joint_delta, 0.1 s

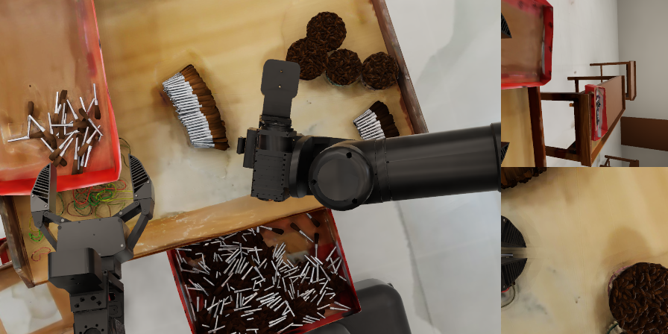R joints -84 -20 105 -98 -161 -13 -74, 444 -3 15, 17 -6 -98, -35 -94 0, 11. L joints 1 9 9 -157 15 77 -4, 476 233 225, 95 -13 -28, -14 -99 -2, 94. Camera 371 64 1062, 4 -2 -100, -26 -97 1

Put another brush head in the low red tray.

R503500500502501502502499
